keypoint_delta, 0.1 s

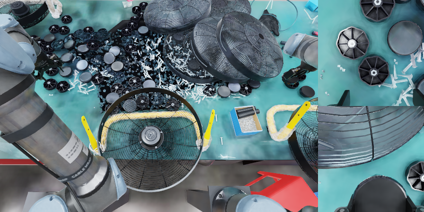R 665 706 485, -1 100 4, 95 0 31, 66. L -532 712 502, 2 100 -1, 73 -1 68, 87. Camera 819, 0 91 42, 100 0 0

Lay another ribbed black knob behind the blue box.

R505537501539500510464500487 L493535496497501507495499496
